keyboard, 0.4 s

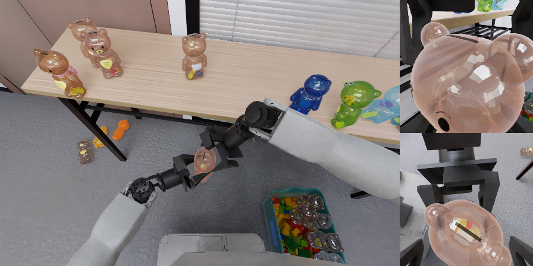R 33 580 231, -60 77 -22, -35 0 94, 89. L 17 631 222, 90 9 42, 42 -1 -91, 57. Base. Camera 1321, 0 88 48, 100 0 0

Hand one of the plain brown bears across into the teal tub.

R> a10 f11 s2 x9 L> x11
